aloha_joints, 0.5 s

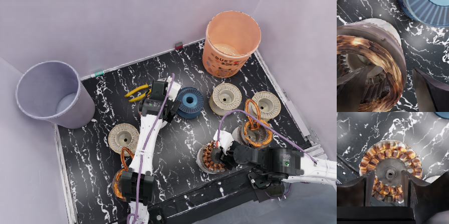R joints 61 59 57 -45 12 13, 158 -79 201, 51 47 -72, 68 -73 0, 39. L joints -29 121 113 -58 8 18, 408 66 137, 29 -32 -90, -75 -66 -1, 70. Camera 122 145 1045, 29 -11 -95, -33 -94 0
[-0.504, 2.117, 1.973, -1.018, 0.140, 0.315, 0.80, 1.056, 1.032, 1.000, -0.794, 0.202, 0.235, 0.45]

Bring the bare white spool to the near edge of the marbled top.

[-0.510, 2.166, 1.962, -1.019, 0.134, 0.320, 0.65, 1.056, 1.032, 1.000, -0.794, 0.202, 0.235, 0.45]
